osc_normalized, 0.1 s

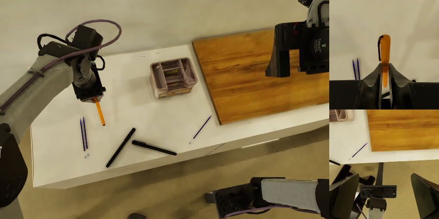R 271 -352 312, 47 0 -88, -1 -100 -1, 87. L 375 105 61, 22 -4 -97, 14 -99 7, 9. Camera 65 18 737, 33 -16 -93, -19 -98 10

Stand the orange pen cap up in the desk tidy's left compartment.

[0.000, 0.000, 0.000, 0.000, 0.000, 0.000, -1.00, 0.000, -0.080, 0.122, 0.004, -0.161, -0.053, 1.00]
